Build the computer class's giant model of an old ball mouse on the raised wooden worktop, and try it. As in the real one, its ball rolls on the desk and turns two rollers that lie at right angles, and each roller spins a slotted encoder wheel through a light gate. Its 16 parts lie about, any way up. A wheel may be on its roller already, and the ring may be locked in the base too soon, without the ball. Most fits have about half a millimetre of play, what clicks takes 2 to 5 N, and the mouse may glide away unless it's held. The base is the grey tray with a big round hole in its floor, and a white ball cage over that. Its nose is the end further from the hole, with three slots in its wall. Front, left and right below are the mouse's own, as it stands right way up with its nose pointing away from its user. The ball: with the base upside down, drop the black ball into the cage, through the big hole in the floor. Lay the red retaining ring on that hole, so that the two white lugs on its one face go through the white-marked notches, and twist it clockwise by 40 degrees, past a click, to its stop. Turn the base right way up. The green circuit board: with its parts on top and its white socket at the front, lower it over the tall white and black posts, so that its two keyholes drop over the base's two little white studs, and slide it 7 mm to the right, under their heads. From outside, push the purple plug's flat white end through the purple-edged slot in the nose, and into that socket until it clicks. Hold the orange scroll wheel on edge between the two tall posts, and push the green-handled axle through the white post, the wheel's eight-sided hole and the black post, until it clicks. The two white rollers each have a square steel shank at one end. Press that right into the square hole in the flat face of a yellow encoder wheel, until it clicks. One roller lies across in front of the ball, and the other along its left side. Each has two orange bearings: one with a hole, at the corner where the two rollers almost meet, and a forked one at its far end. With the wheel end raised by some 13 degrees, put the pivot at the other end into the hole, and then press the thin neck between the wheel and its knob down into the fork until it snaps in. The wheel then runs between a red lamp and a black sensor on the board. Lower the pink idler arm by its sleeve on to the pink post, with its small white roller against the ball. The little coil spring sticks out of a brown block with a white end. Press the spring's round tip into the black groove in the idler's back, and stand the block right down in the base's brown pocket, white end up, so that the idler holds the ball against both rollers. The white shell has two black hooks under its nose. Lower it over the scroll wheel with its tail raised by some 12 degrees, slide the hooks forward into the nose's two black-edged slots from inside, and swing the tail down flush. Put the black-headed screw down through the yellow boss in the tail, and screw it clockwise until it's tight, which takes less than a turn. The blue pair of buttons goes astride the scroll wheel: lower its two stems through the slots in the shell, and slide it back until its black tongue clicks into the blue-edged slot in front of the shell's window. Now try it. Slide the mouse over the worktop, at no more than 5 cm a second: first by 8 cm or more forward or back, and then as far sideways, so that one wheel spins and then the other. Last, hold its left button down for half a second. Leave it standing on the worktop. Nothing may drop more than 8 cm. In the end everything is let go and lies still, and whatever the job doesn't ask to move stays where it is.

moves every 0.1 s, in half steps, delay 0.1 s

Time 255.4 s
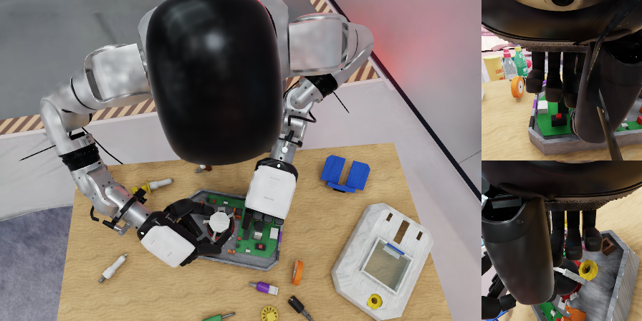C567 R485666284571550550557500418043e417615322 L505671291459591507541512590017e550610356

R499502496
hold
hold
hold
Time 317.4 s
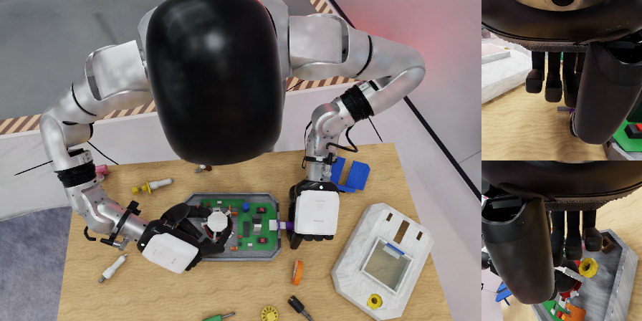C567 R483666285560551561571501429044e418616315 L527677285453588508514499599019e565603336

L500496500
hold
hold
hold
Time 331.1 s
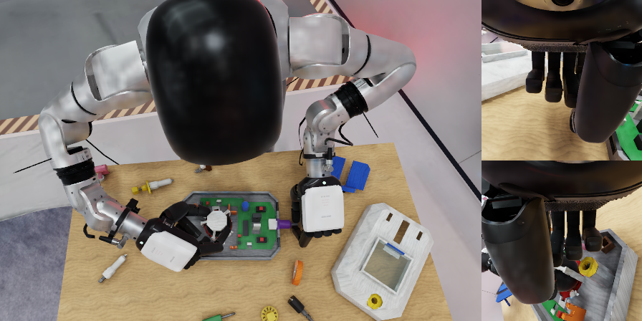C567 R483666285561550561570501429044e418616316 L530677286451587499498500600006e563605339

L510502499
L512502500
L510502499
L510500499
L510500499
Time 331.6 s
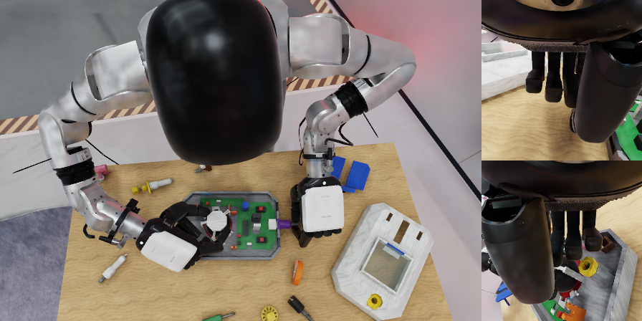C567 R483666285561551561570501429044e417616316 L530677286450587499497500600006e563605339

L510500499
L508500499
L508500501
L508500501
L508500501
L508502501
L506502501
L506502501
L504502501
hold
L504502501
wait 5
L500500500
R500500500 L498500502
R500498500 L496500501
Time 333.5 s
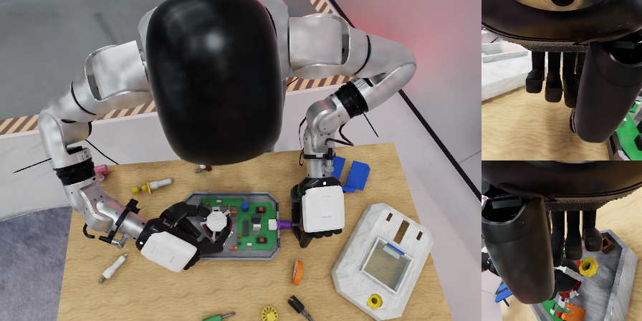C567 R483666285561551560570501428045e417616316 L530677285450587498497500600006e563605339

R498498498498502500490 L494500501
R500498498498502500514 L494500501500500502514
L496500501500500502510
R502496498498500500514 L498500502500500502516
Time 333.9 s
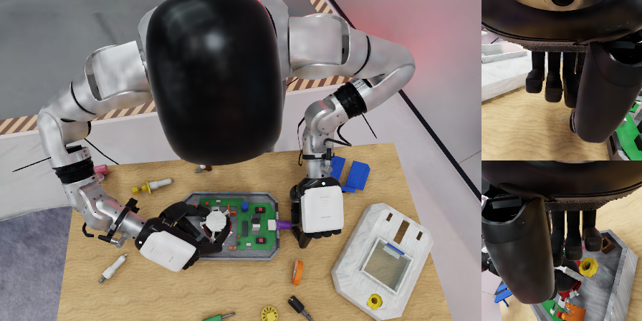C567 R482666285562552559569501428045e417615316 L530677285451587498497500600007e563605339

R504492503498498498507 L498498500500500502513
R507490509500496498522 L494496497500500502519
R507488507501496496521 L490496497497500504516
R507474507501498496513 L498488498497500504510
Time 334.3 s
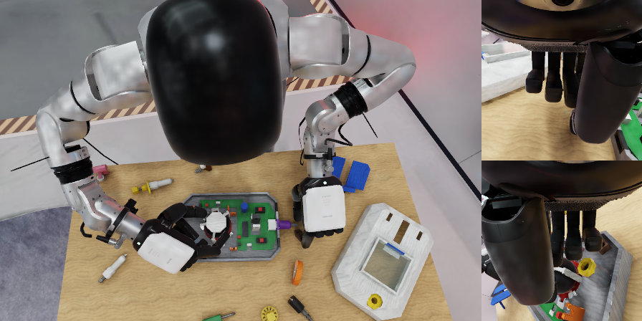C567 R482666284561553559568501427058e417614316 L532677286452588499497500600020e563605339

R505462507501498496505 L506482499499502504506
R505452495498500502505 L519456495500502498505
R505450478494504503505 L524432489499502494505
R505460478494504503500 L518436490499500494505
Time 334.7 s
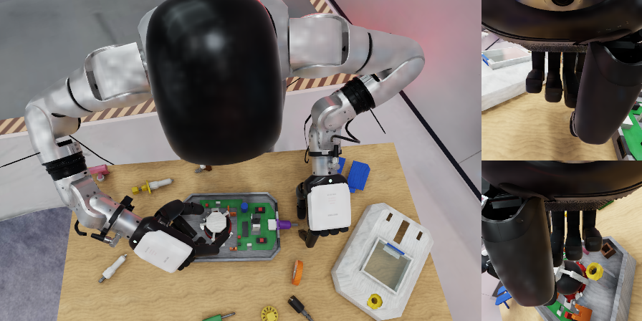C567 R481661284560554559568503427063e414611317 L534673286453588499498500600023e565601339

R504478458491508509494 L516436486500500488507
R498494439486512516494 L521432479499502478507
R494502441487514518500 L525438479500502474506
R493508434483514520487 L530426458488504470516
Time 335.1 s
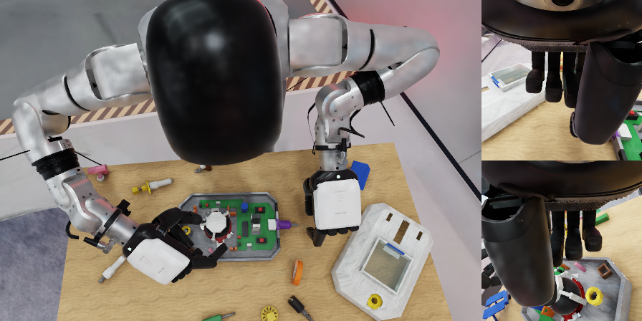C567 R480659276559561552564504423063e412607315 L537664286460592504499495600025e567597338

R494512426481514524487 L530418446489508466515
R497512437483512522500 L520430456490508472510
R496520441485512524492 L516440458491510475517
R497522435484514526491 L513452461494510473517
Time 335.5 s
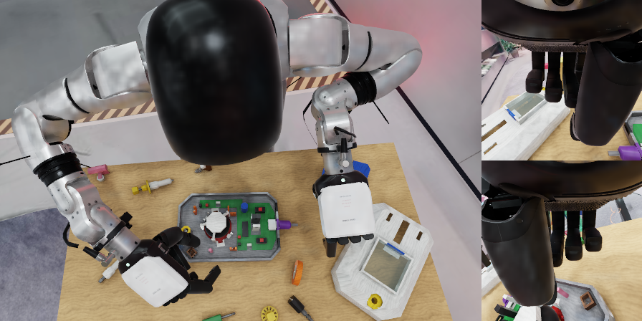C567 R479661265555573541556504417048e413608312 L543655280478598503502498600038e564602341

R498520441485512522500 L509460463495510477511e498516471
R500522441485512524500 L511476461494508473520
R499528437482514528500 L517488454494510469519
R500524445485512524500 L515488452492508473512
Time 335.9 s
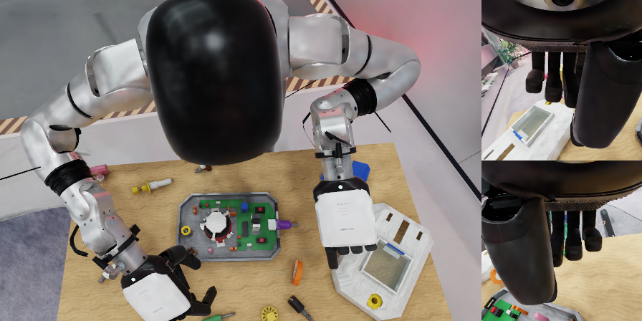C567 R479664253548583530548504412041e417611307 L544649273492600502509499600057e564605337

R498528445484514526500 L504510456490510472511
R499528435484516528500 L493524451486512472510
R500522443485512524500 L492522456485512476507
R495524451486512526500 L482530467483512479505
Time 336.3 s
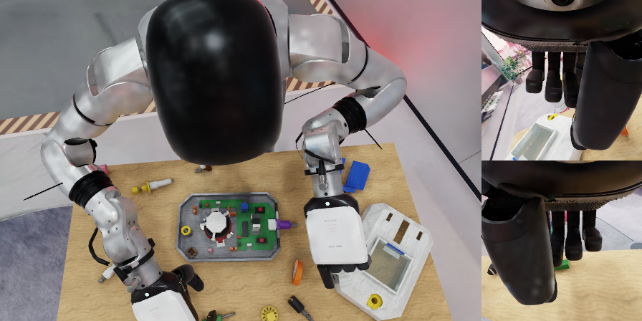C567 R480668243539590519538503408041e423617302 L543652265507600496515503599065e560611333

R497520449486514526500 L470540472478510483505
R504518444485514524500 L459546472474510484505
R499510462489508519500 L464536481476508486505
R499500480492502511500 L469524490479506491505
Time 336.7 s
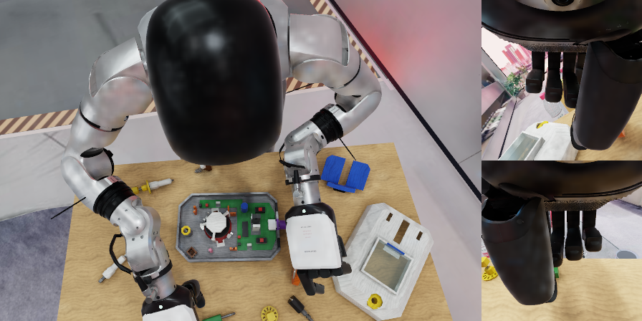C567 R479673236528595511530502405041e429620298 L538660261515598485521512597065e553619333

R504492488493498505500 L472518496482504496505
R510488489492496501500 L474514498486502496505
R512488490492496501500 L478510499488502496505
R512486490492496501500 L480506497488504496505
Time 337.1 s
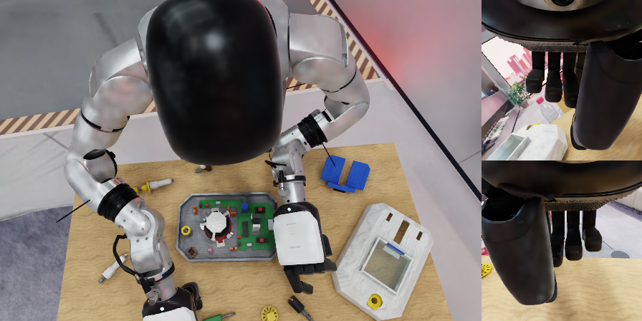C567 R478674235525596510528503404041e431621297 L534665261517596477523518595065e548622332

R507488491494496501500 L480506497490504499505
R507490495 L482506496490502501505
R506494497 L484508498494502501505
R502496498 L484506498494502499505
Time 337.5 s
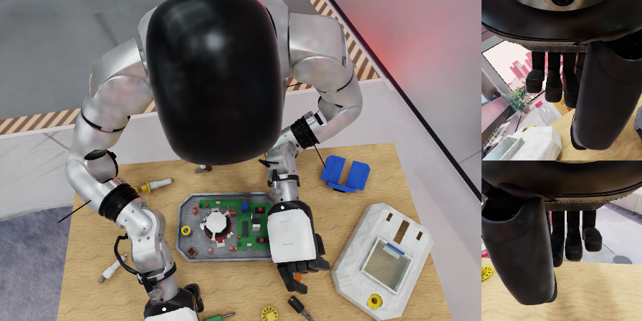C567 R479673234524597508530500405041e431621297 L532667261518594472524523594065e545624332

L488502498494502499505
L490500499496502499505
L492498497498502502505
L492498499498502502505
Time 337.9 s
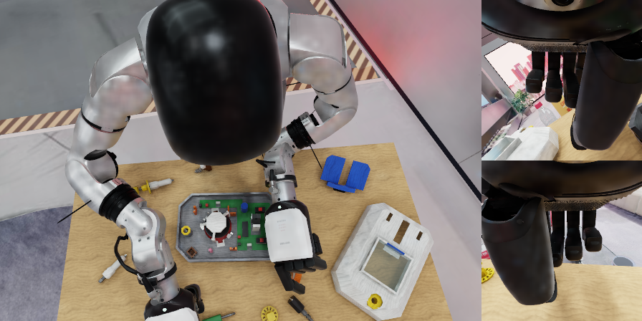C567 R479672234524597508530500405041e431621297 L531668261519594470525525594065e543625332

L492498499498502502505
L492496499498502500505
L494498499500500500505
L496496497500500500505
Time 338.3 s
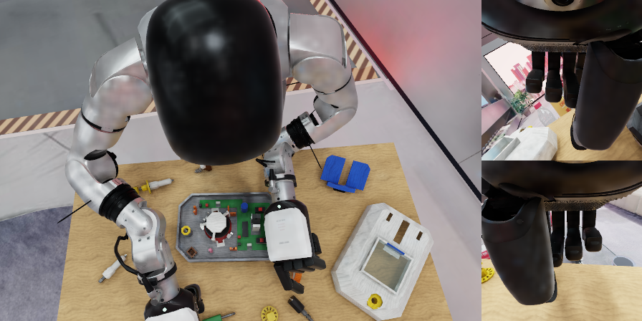C567 R480672234524597508530500405041e431621297 L531668261518594470525525594065e543625332

L496496497498500500505
L496498497498500500505
L498498498500500500505
L500498498500500500505
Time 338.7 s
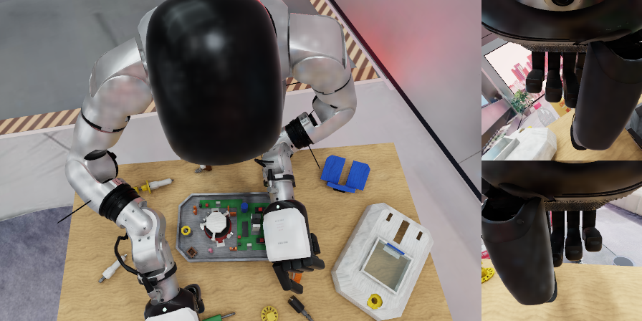C567 R480672234524597508530500405041e431621297 L530668261518594470525525594065e543625332

L500498500500500500505
L500500500500500500505
L500500500500500500505
L500502500500500500505
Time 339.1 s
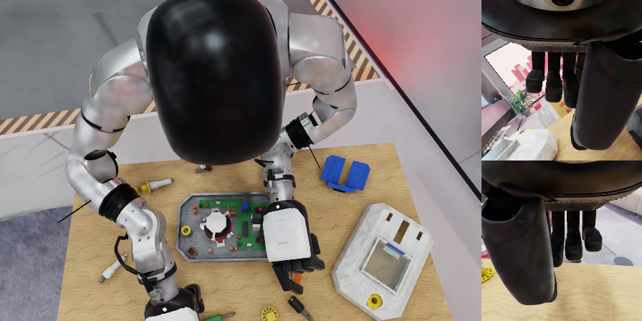C567 R479672234524597508530500405041e431621297 L530667261518594470525525593065e543625332

L500502500500500500505
R502512498 L498512498
R502522498 L496522497
R502528498 L498528498
R504524501 L498524498
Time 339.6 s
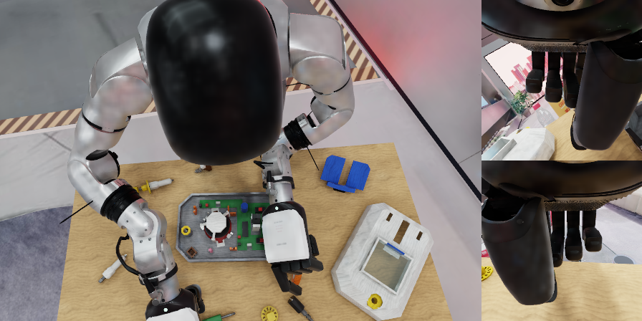C567 R480674234524597508530500405041e432622297 L529669260518593469526526593065e542625331

R506516501 L502516498
R504516503502500500494 L503514496
R504516501502500500494 L501514496
R506518501 L499518496
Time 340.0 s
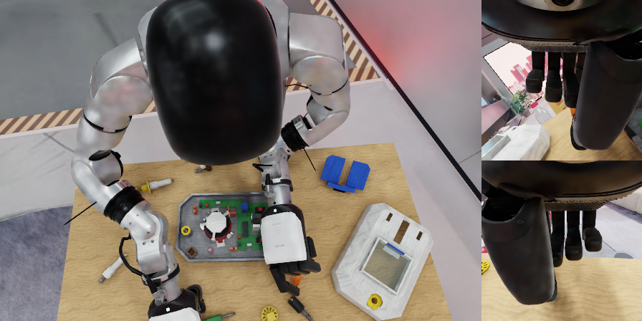C567 R480677234524597508530501404037e433622297 L529672260518593469526525593065e540626331

R508518499 L496518497
R508510499 L498512498
R506506501 L500506498500500500496
R504504503 L500502500
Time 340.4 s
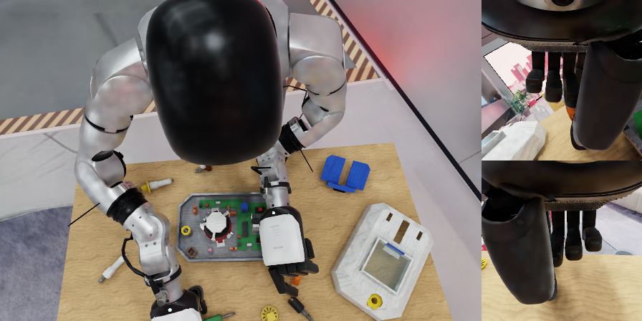C567 R480679233524597508529501404035e434623297 L529674260518593470525525593066e538627331

R504504503500500500469 L500502500500500500461
R504506503500500500469 L500502500500500500462
R504504503500500498493 L502502500500500500483
R502504502500500500493 L500502500500500500483
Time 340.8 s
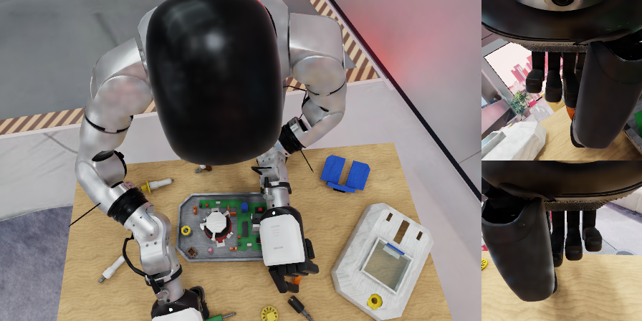C567 R480679233524597507529500404013e434623297 L529674259518593469526526593050e538627331

R501504504502500500493 L500502502502500500483
R499504504
R499504504
R499504504 L496502501
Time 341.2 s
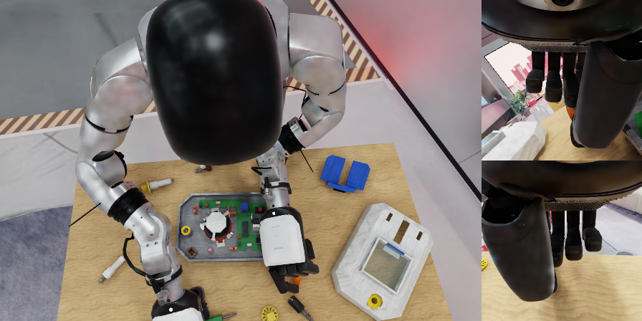C567 R481679233525597507529500404013e434623297 L529674259518593469525526593050e538627331

R499504504
R499504504
R499504504
R500502502
